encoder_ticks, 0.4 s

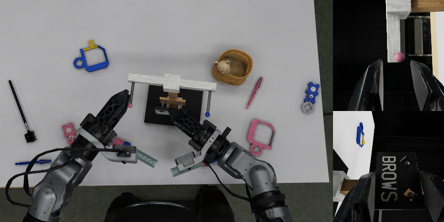R joints -9 -18 14 9 -85 -38 -21, 271 -14 116, 61 79 -3, 0 4 100, 48. L joints 3 39 -4 -35 52 -13 -11, 284 77 232, 80 -60 -1, -2 -1 -100, 31. Camera 109 0 1028, 18 0 -98, -1 -100 0
1942,1846,2208,2156,1080,1617,1811,48,2083,2489,2006,1654,2641,1903,1918,31

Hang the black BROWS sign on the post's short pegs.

1913,1842,2206,2197,1085,1611,1798,4,2083,2489,2006,1654,2641,1903,1918,31
